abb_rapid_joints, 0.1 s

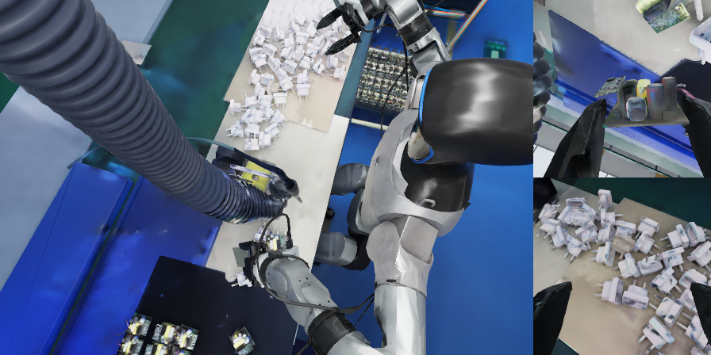R joints 8 -57 -49 1 18 42 82, 224 -354 173, 69 41 -59, 46 -88 -7, 82. L joints -27 112 -49 -40 38 2 -28, 252 223 103, 58 -7 -81, -37 87 -33, 48. Camera 194 236 758, 10 -30 -95, -95 -30 0
T_ROB_R: MoveAbsJ [8.4,-56.9,-49.2,1.1,17.6,42.4,81.8], vmax, fine, tool0;
T_ROB_R: g_MoveTo 82.2;
T_ROB_L: MoveAbsJ [-26.9,111.9,-48.9,-39.5,38.4,1.6,-28.4], vmax, fine, tool0;
T_ROB_L: g_MoveTo 48.1;

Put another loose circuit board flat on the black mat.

T_ROB_L: MoveAbsJ [-26.8,112.6,-50.8,-28.3,28.2,-3.3,-17.1], vmax, fine, tool0;
T_ROB_L: g_MoveTo 5.3;
